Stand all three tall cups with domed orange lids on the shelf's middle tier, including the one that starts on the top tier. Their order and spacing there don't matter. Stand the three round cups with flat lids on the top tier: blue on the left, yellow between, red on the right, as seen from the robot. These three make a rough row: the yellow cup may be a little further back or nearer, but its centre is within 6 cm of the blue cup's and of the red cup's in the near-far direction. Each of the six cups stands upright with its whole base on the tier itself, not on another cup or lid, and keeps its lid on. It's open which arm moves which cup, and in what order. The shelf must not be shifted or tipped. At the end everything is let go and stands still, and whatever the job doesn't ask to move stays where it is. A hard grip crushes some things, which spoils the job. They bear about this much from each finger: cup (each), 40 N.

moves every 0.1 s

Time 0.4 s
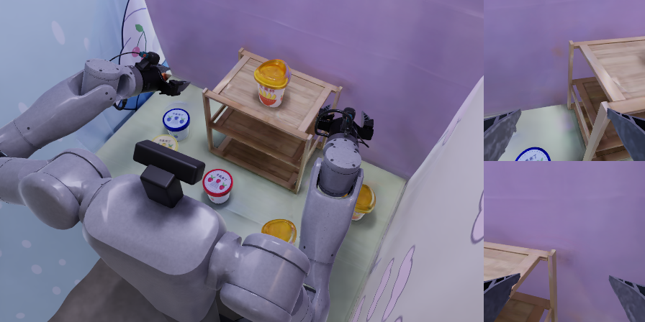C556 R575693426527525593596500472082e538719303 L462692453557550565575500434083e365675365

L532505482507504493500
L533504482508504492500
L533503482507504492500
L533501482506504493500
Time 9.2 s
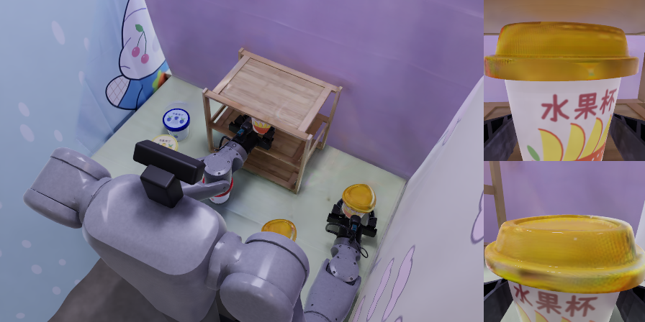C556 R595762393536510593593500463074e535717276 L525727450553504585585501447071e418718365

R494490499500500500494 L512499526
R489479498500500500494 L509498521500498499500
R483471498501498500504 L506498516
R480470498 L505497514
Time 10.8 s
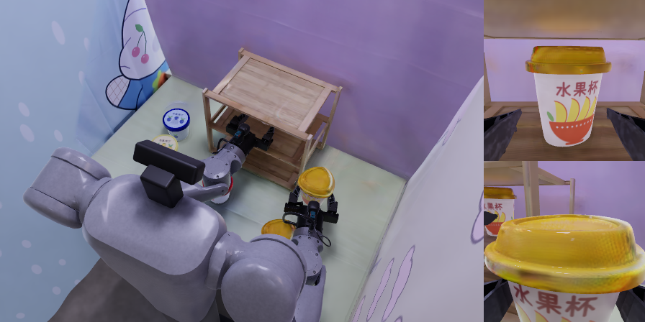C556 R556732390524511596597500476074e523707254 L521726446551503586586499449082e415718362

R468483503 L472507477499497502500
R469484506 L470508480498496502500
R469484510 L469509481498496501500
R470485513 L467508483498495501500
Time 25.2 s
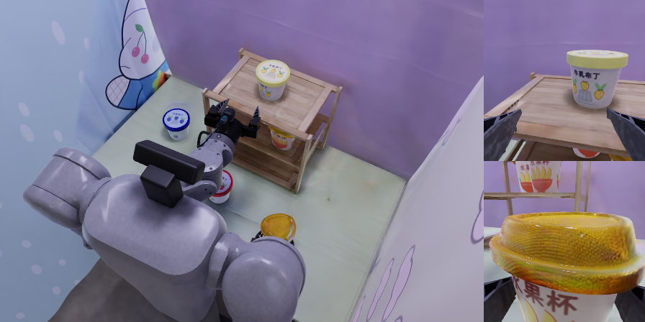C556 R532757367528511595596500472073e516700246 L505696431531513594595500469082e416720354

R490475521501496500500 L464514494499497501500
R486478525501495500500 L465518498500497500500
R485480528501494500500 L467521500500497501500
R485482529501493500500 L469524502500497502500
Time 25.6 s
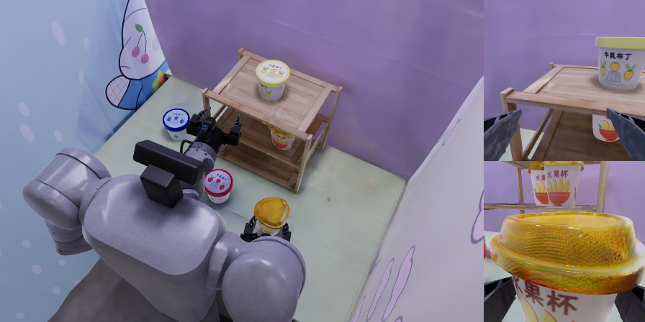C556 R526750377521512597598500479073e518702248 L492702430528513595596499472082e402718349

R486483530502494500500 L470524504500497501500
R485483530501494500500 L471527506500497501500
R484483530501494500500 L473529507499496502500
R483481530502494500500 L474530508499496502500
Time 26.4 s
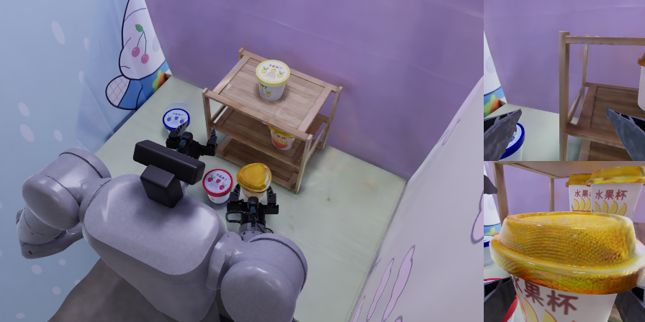C556 R513739398504512599600500496073e519711259 L474723435520513597598499480082e388711344

R481480528502495500500 L477530511499497502500
R481480527502495500500 L478530511499497502500
R480481527501495500500 L478529512500496501500
R480480527501495500500 L478530512500496501500
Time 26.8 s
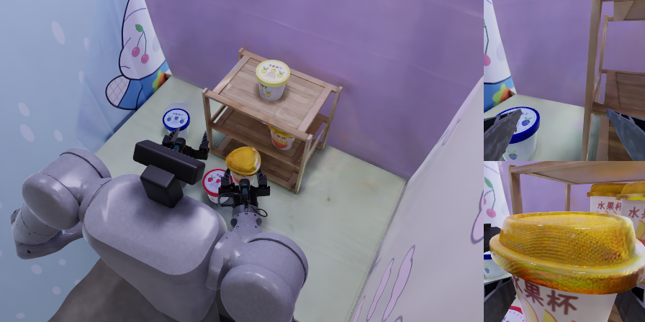C556 R506734408497512599600500504073e519716267 L466734440516513598599499484082e386710344

R480478527502494501500 L478530512500496501500
R480478525502495501500 L478530512500497501500
R481481524502495500500 L479530513499497501500
R482484520501496500500 L479529513499496501500
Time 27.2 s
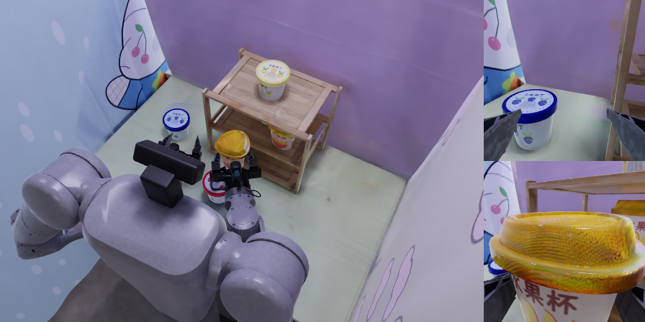C556 R498727417489511599599500511073e518719276 L459746444512514598599499488082e386710344

R487487517501497500500 L480527514500496501500
R492491510 L487517509
R495494507 L488514508500498500500
R495496505 L488515509501498500500
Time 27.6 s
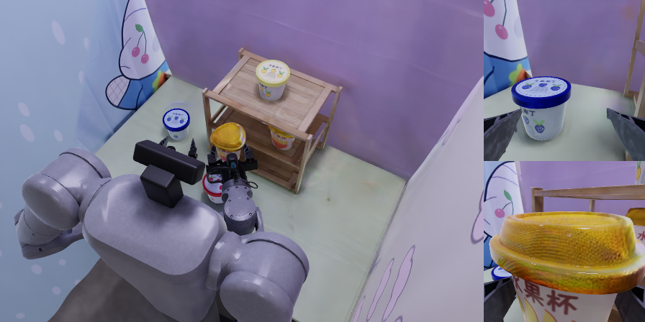C556 R495724421487511599599500513073e517720280 L454754447509514599600499491082e388711345

R494495505500499500500 L486517509500497501500
R496497504 L489514507
R496496504 L491510506
R496497504 L492508506500498500500
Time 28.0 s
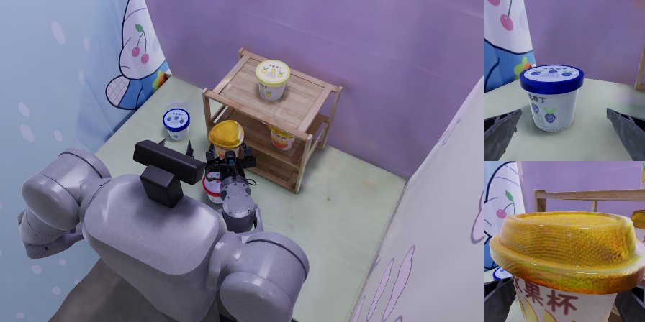C556 R494723422486511598599500514073e517721281 L450760449507514599600500492082e389712345

R497498503501499500500 L493506505e505503498
R498498502 L494505504
R499498501 L493505504
L494506503
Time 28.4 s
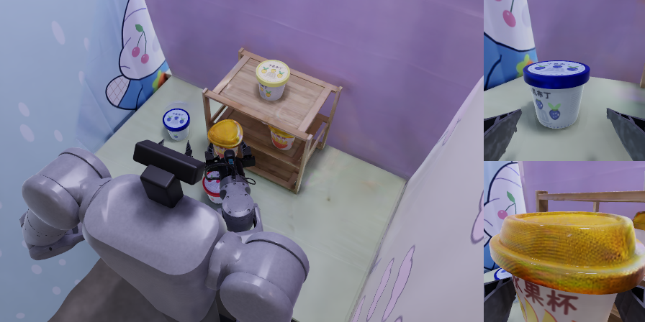C556 R493723422486511598599500515073e517721282 L449762450507514599600500493082e391712345

L495503503
L496502503500498500500
L495503504
L496502503
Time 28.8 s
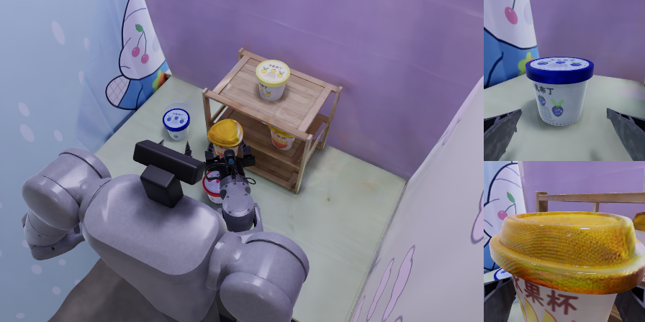C556 R494723422486510598599500515073e517721282 L448763451506514599600500494082e391713345

L497500502
L498499502
L497499502
L497499501
L497500501
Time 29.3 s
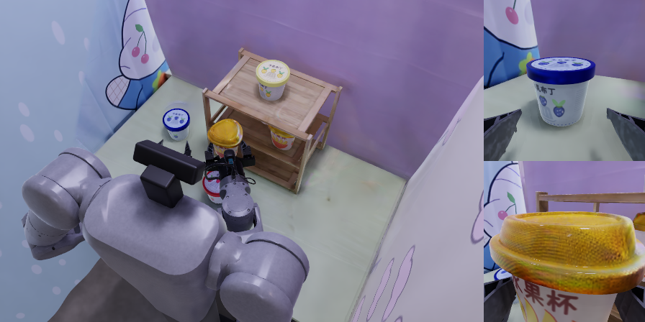C556 R493723422485510598599500515073e517721282 L448763451505514599600500495082e391713345

hold
hold
hold
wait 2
R503500512 L500502512
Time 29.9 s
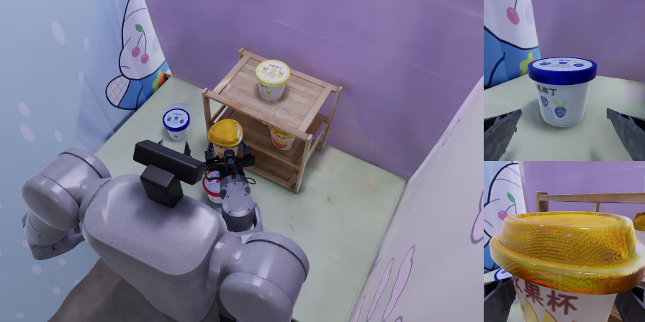C556 R493723423485510598599500515073e517721283 L447764452505514599600500495082e392713346

R506500523 L501503525
R509499531500502500500 L502500534
R509498532 L503501535
R508498533 L502501533
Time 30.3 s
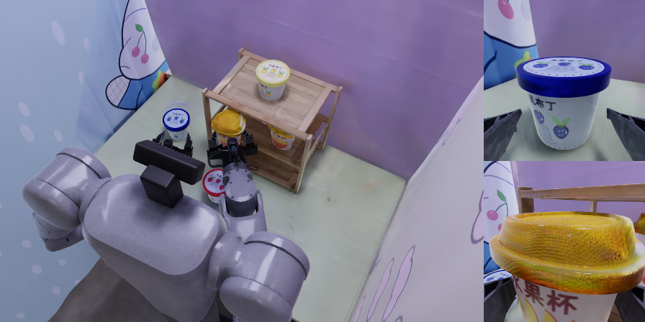C556 R496723434486511598599500514073e516723293 L448765464505514599600500495082e396715352

R509498533500502501500 L502501531
R509498533 L502500524
R509498532 L502500517
R508498528500501500500 L502500509501500500488
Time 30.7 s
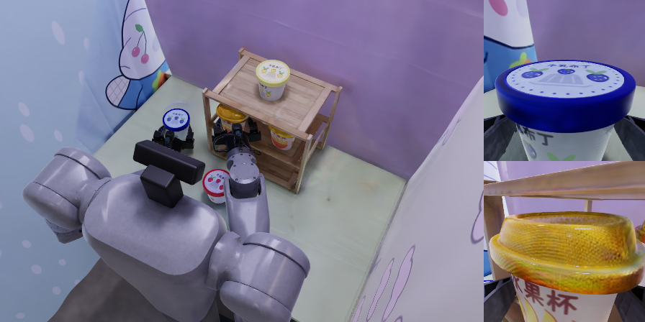C556 R499723446488511599599500512073e516722305 L448766472505514599600500495080e400715357

R507497524 L501499504501500500488
R504497518 L502499501500500500493
R504498515501501500500 L502499501
R503502510 L503487497
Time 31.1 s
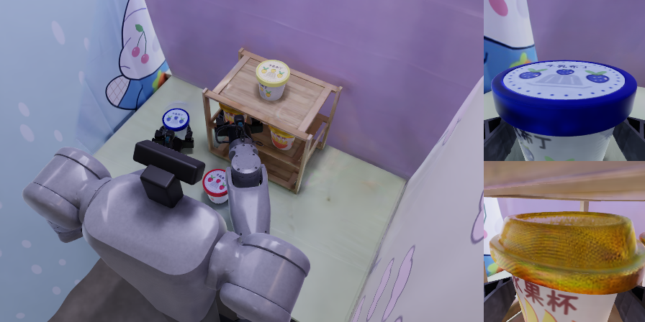C556 R500723453489511599599500511073e516721312 L448765472505514599600500495074e400715357

R503505506 L503475493
R502507503 L502466492501501500506
R501508501 L502465491
R501504500500501500514 L502464490
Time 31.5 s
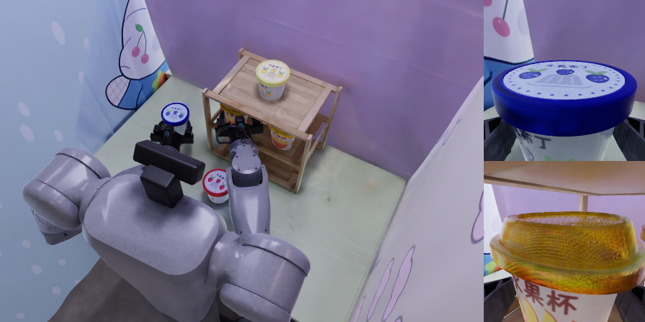C556 R501726454489510599599500511074e516721313 L449754468505514599600500495074e394713355

R501501500500501500510 L503464490501502500500
R500500500499500500507 L503465490
R500503500 L502465490
R502502487 L503465490501502499500
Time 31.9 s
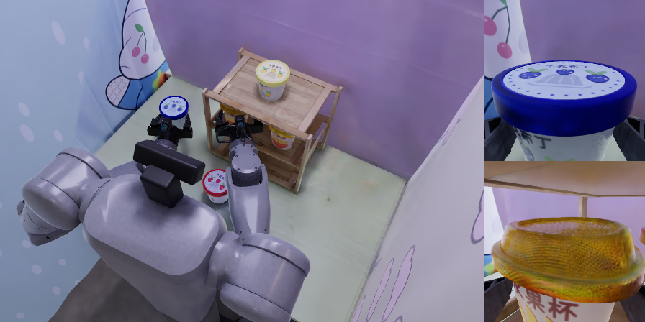C556 R501725454489510599599500511081e516721312 L451740464507514599600500493074e387709353

R503502474 L503464490
R504505465 L502465490
R503507463 L504464490500501500500
R501510463 L504464490500502500500
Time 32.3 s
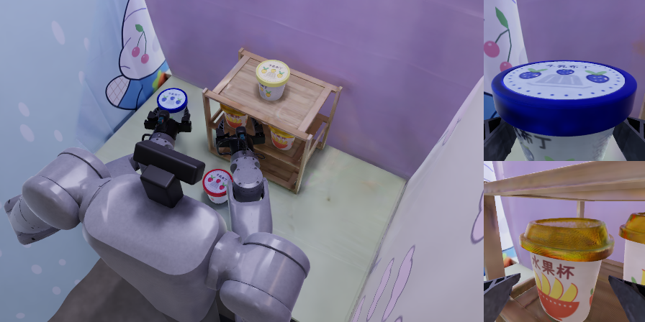C556 R502724442489509599599500511081e517723300 L452727460508515599600499492074e383706352

R498513464498498500500 L504463490e492495496
R495515464498497500500 L504465490e495496496
R494516465498497500500 L505465490501501500500
R492517465498497500500 L507465490
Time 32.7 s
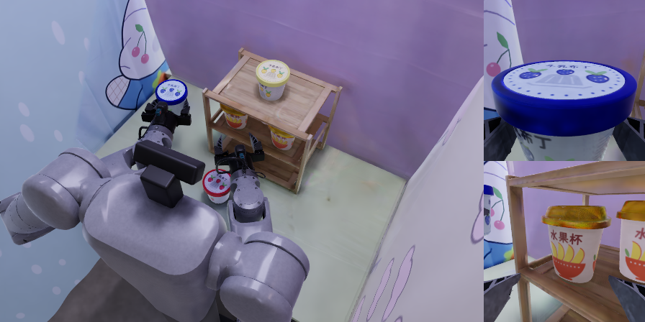C556 R500728428486510599599500514081e518722287 L454714456510515598600500490074e380704351

R491517465498497500500 L508464490502502500500
R491518466498497499500 L510464490
R491518466498496499500 L510464490501502500500
R491519466498496500500 L513464490
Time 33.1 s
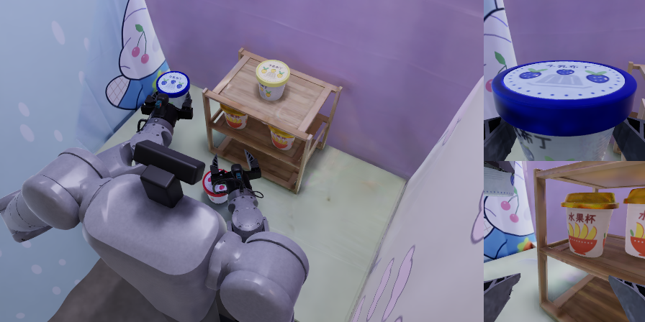C556 R497733416482510598598500518081e520719276 L457702452512515598599501488074e381704353

R492519466498497500500 L514465490502502499500
R492521466497497500500 L520468490501503499500
R492521467497497499500 L523472489
R493524469498497499500 L528476490501502498500
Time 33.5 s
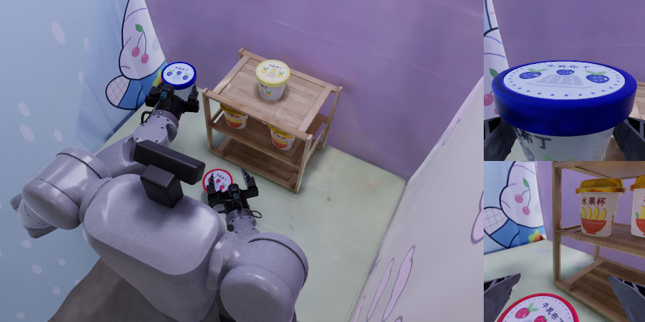C556 R494739404478511597598500522081e522715266 L464691448514515598599501486074e387708357

R494526470498497500500 L533481490501503498500
R496531472497498499500 L535487491501503499500
R497532474497499499500 L535491492
R498523484 L523495495e525511501
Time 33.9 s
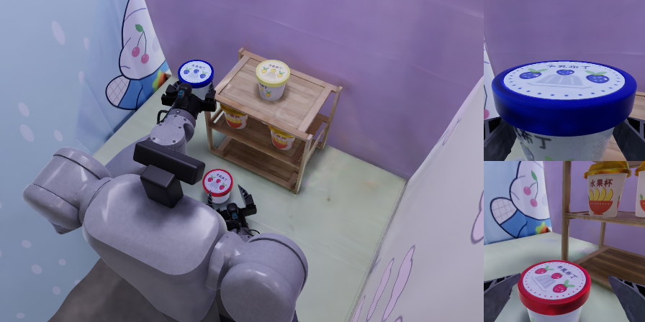C556 R493748394476512596597500524081e523712261 L476687445516514598599500484074e399713362

R498522487 L521497496500502499500e521510498
R499521489 L521500496
R499524488 L522500495500502500500
R500519490 L518500496
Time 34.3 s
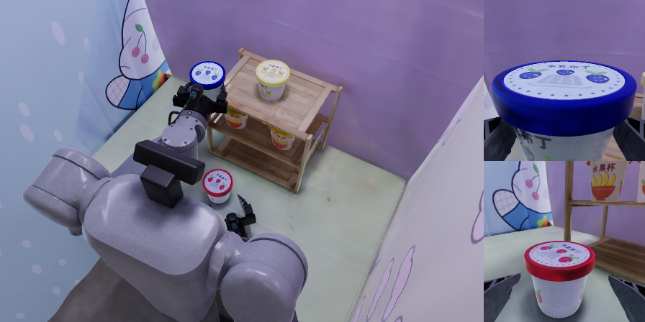C556 R492755391476512596597500524081e523712261 L484687444518514597598500482074e407716362

R500516492 L514500497
R499514494 L512500498e513505495
R499511496 L509499498e511505494
R499509497 L508501498
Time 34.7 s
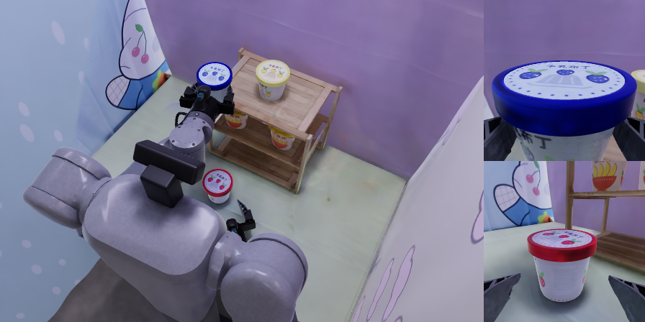C556 R492759389476513596597500524081e523712261 L488688443518514597598500482074e411718361

R500508497 L507501498500501500500
R500509497 L508500498
R500508497 L507499498
R500507498 L507499498
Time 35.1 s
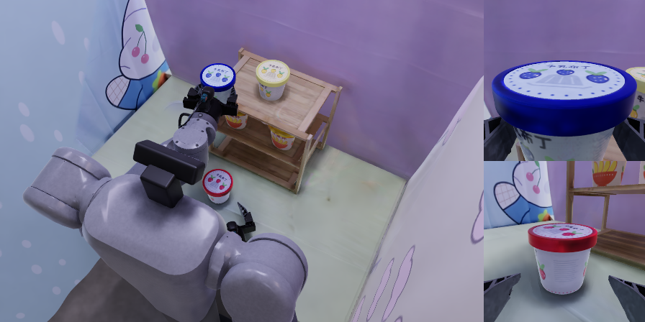C556 R492761388476513596597500524081e523712261 L490688443519515597598500481074e413718361

R500505499 L505498499
R500503499 L503498499e503502496
R500502499 L501498499e502502495
R500502499
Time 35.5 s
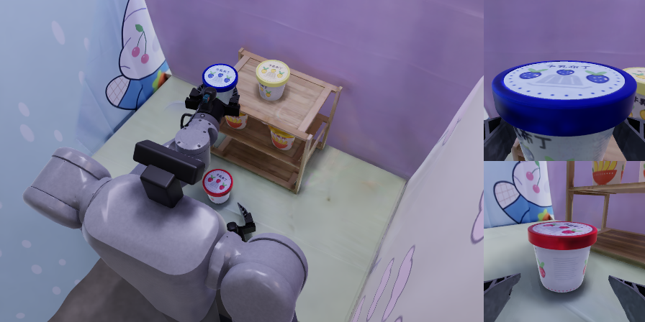C556 R492762388476513596597500524081e523712261 L491688443519514597598500481074e414718360

R500502499
R500502499
R500502499
R500502499
R500502499
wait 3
R495503512499499500500 L509503510500502500500
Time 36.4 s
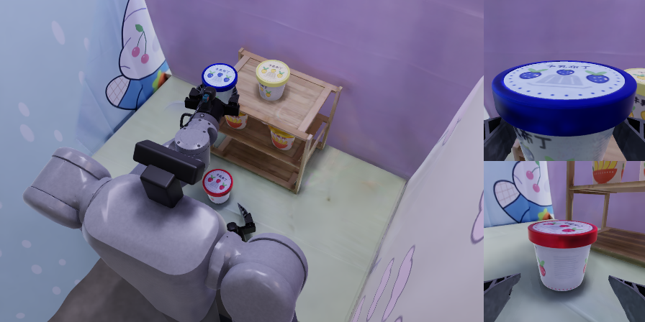C556 R492763388476514596597500524081e522713262 L492688443520514597598500480074e415718361

R490505523 L517506519
R489501534 L519505524501502500500
R489500536 L520504523
R491499535 L516504519500501500500
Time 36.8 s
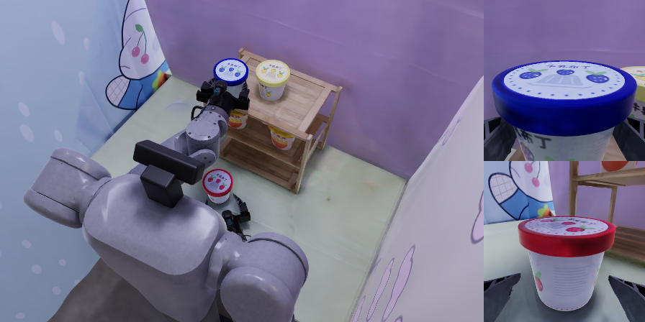C556 R488765399475515596597500525081e519717271 L499691452523514596597500477074e418717366

R492499533 L513503514
R494499525 L508505509
R495498518 L505507505500501500500
R497498510501500500489 L503509502
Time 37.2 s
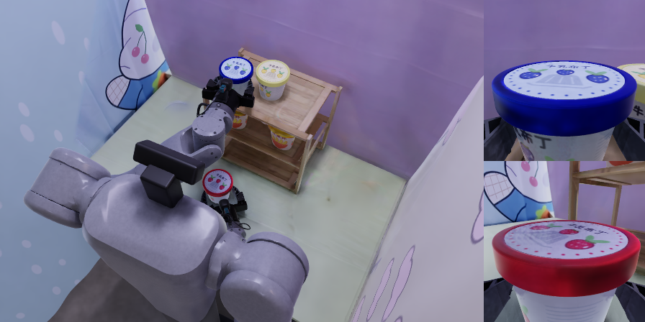C556 R486766407475515596597500525079e517720278 L502693455523514596597500476074e420717368

R499498505501500500489 L501509500
R499498502501500500493 L501507499500500500514
R499498502500500500495 L501504499500500500509
R503486501 L501502499500501500506
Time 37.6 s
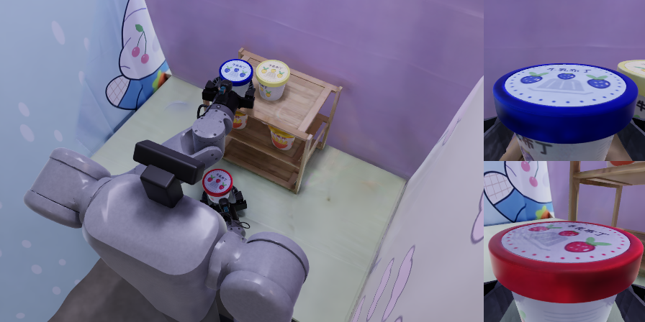C556 R486765408475515596597500525075e517720278 L502694455523513596597499477082e419717367

R507474501 L502502499
R512464500502500501506 L498502488
R514463500 L495502476
R514463499 L494502469
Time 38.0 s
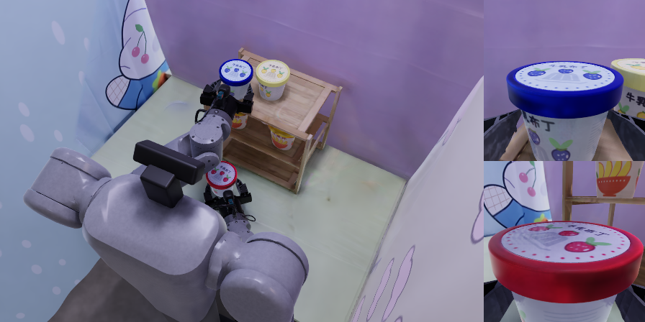C556 R490753408475515596597501525075e520718274 L500694449523513596597499476082e417718365

R513463499 L493502468
R513464499 L488502473
R514463500 L483502479
R514463500 L475501488
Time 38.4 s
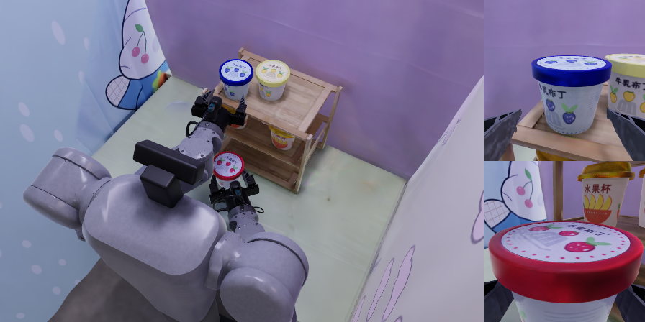C556 R495740408475515596597501525075e523717270 L495694440524514596597499476082e411718359

R514463500 L470500494
R514463499 L468500497
R514463499 L469500497
R514463500 L475500497
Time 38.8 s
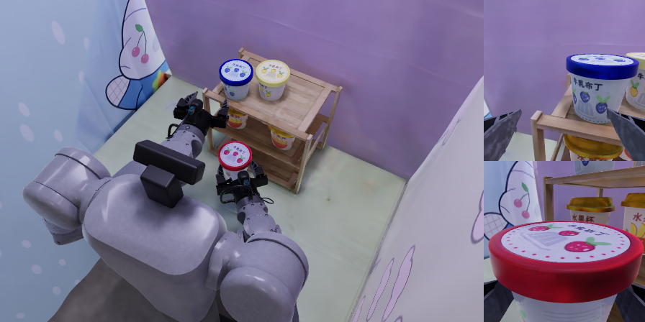C556 R500727407475515596597501525075e526716269 L483694438524514596597499476082e399715355

R514463500 L480500498
R514462501 L486500498
R515462502 L489500499
R515462502 L492500499
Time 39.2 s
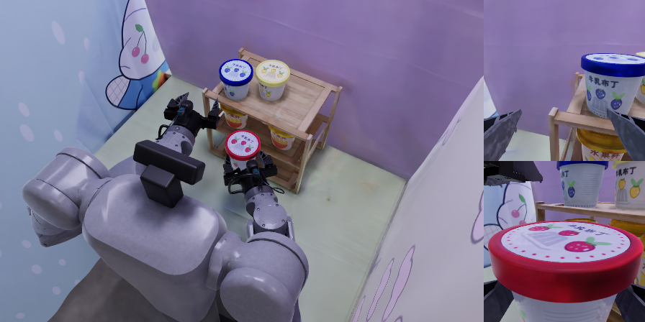C556 R506715408475516596597501525075e529715269 L478694437524514596597500476082e393713353

R516462502 L494500500
R516461503 L497500500
R516462504
R517462505502501499500
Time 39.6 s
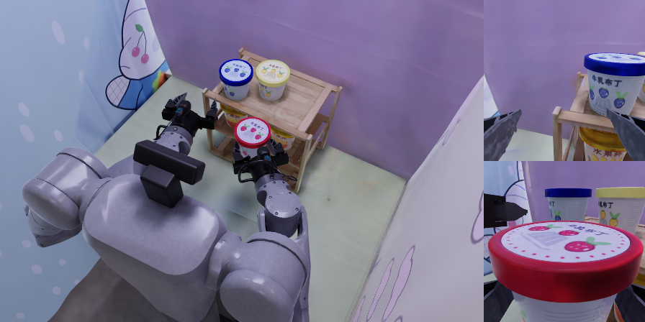C556 R512702409476516596597501525075e532716273 L477694437524514596597500476082e391712353

R519463506
R521466510
R523469513
R515480509
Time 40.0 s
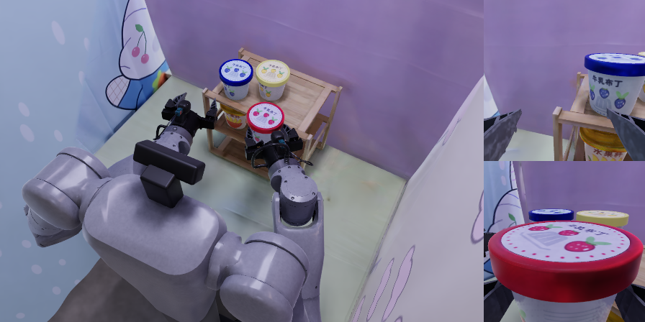C556 R520692412476516596597500524075e536718281 L477694437524514596597500476082e391712353

R515485510
R515489511
R518488512
R514491510
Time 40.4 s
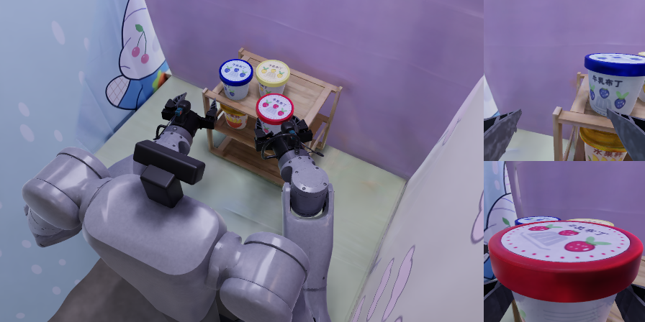C556 R526689416476515596597501524075e539718286 L477694437524514596597500476082e391712353

R511494509
R509495508
R507495505
R506496504
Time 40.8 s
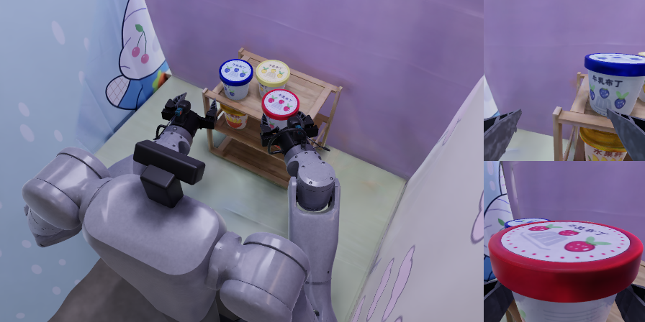C556 R529688419476515596597500524075e541717289 L477694437524514596597500476082e391712353

R505497504
R505497505
R505496505e509497503
R505496504e509496502
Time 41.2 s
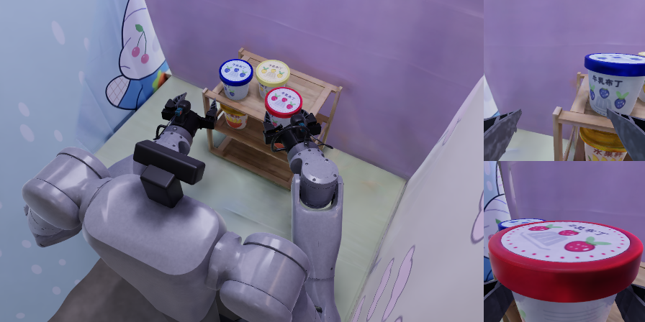C556 R531688421476515596597501524075e543717291 L477694437524514596597500476082e391712353

R503497502
R501496501
R499496500
R499496500
R499497500
R500497500
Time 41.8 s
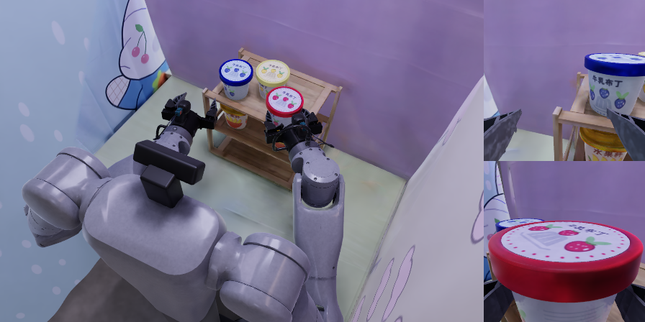C556 R531688421476515596597500524075e544717291 L477694437524514596597500476082e391712353

R500497500
R500498500
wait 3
R507502510500501500500
R514505520501502500500
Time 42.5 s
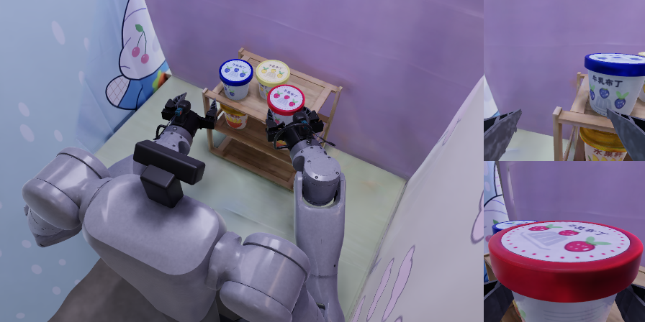C556 R533688424477514596597500523075e545716293 L477694437524514596597500476082e391712353

R517508525500503500500
R516508524500503500500
R513505520500503500500
R511505516
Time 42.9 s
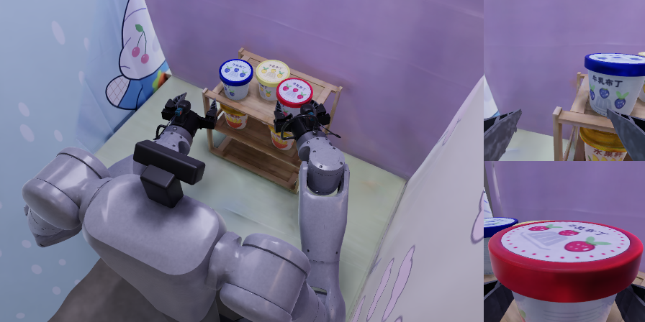C556 R539691432481514597598500520075e546716299 L477694437524514596597500476082e391712353

R506506510
R503509505
R500511502
R500512501
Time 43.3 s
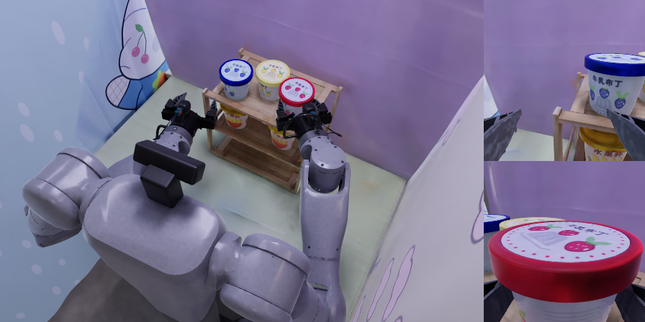C556 R541693434481513597598500519075e546716300 L477694437524514596597500476082e391712353

R499509500499501501514
R499505500499501501508
R499503500500500500506
R500504500
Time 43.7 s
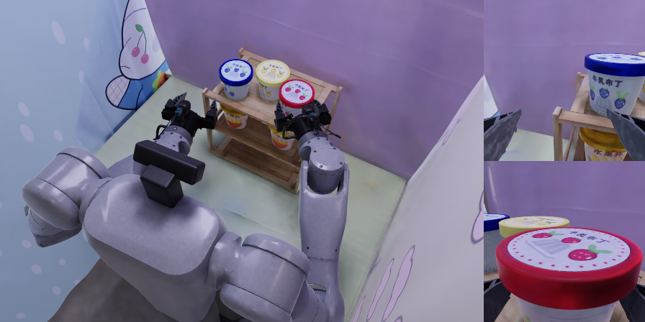C556 R540693434482513597598500519081e545716299 L477694437524514596597500476082e391712353

R502505487
R504505475
R506503467
R506503466
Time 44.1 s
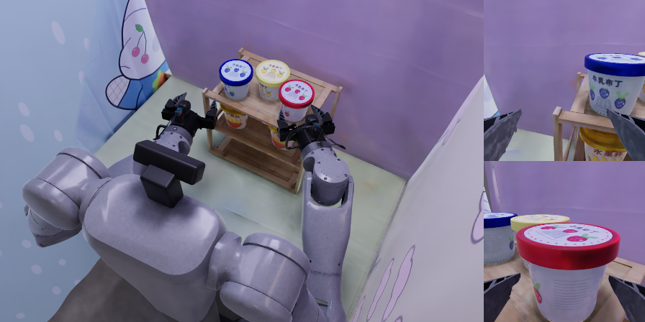C556 R542693425481513597598500519081e545716291 L477694437524514596597500476082e391712353

R504504478
R501500483499503500500
R500495482499505500500
R499495483499504501500
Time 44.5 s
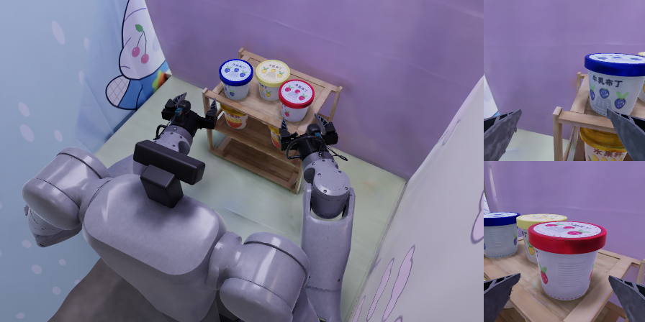C556 R543691417486514598599499514081e543716284 L477694437524514596597500476082e391712353

R499496486499503501500
R499497488
R499497490500502500500
R500499493
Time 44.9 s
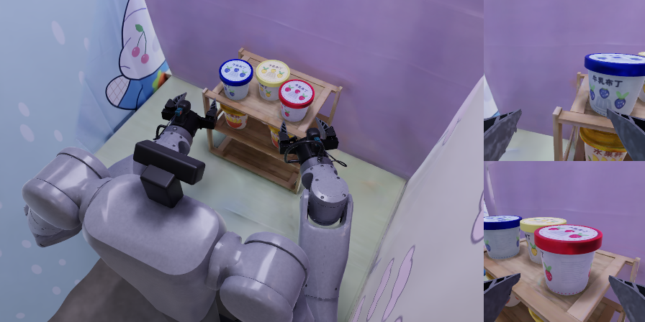C556 R543689413489513598599500512081e541716280 L477694437524514596597500476082e391712353

R500499494
R501499494499502501500
R500499494
R499499494500502501500
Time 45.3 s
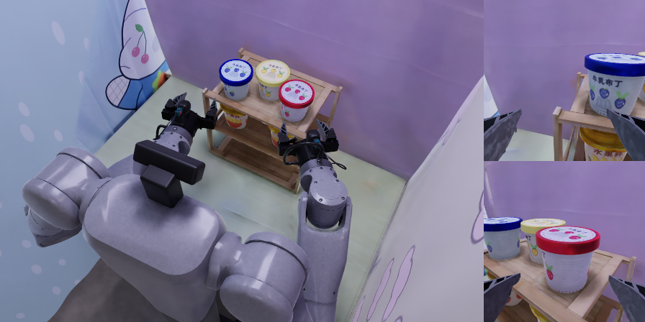C556 R543688411491514599600500510081e540716278 L477694437524514596597500476082e391712353

R500499495
R500501497
R501502499
R501502499
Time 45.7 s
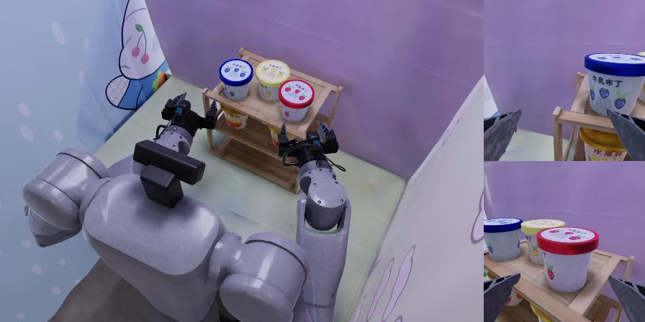C556 R543688410491513599600500509082e539716277 L477694437524514596597500476082e391712353

R501502499
hold
hold
hold
